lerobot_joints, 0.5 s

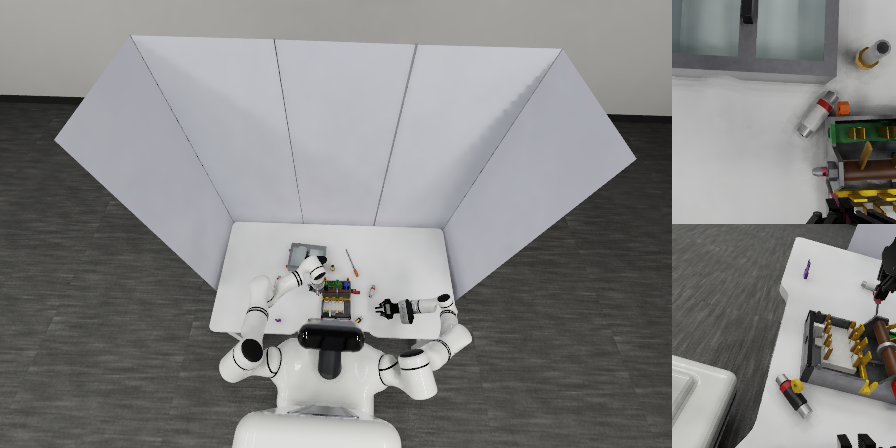R joints 22 90 -118 -33 119 74 -146, 286 -205 91, 6 74 -66, 95 17 27, 12. L joints -67 -110 130 57 -56 -79 -57, 352 77 99, 5 0 -100, 5 -100 0, 6. Camera -82 -11 1504, 50 2 -87, 6 -100 1
{"right_j1.pos": 22.1, "right_j2.pos": 89.6, "right_j3.pos": -117.6, "right_j4.pos": -33.2, "right_j5.pos": 118.8, "right_j6.pos": 74.3, "right_j7.pos": -146.2, "right_grip.pos": 19, "left_j1.pos": -66.6, "left_j2.pos": -109.6, "left_j3.pos": 130.1, "left_j4.pos": 57.2, "left_j5.pos": -55.7, "left_j6.pos": -78.6, "left_j7.pos": -56.7, "left_grip.pos": 9}

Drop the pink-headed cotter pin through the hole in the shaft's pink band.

{"right_j1.pos": 22.1, "right_j2.pos": 89.6, "right_j3.pos": -117.6, "right_j4.pos": -33.2, "right_j5.pos": 118.8, "right_j6.pos": 74.3, "right_j7.pos": -146.2, "right_grip.pos": 18, "left_j1.pos": -66.9, "left_j2.pos": -110.0, "left_j3.pos": 130.2, "left_j4.pos": 55.1, "left_j5.pos": -55.7, "left_j6.pos": -77.6, "left_j7.pos": -55.4, "left_grip.pos": 0}
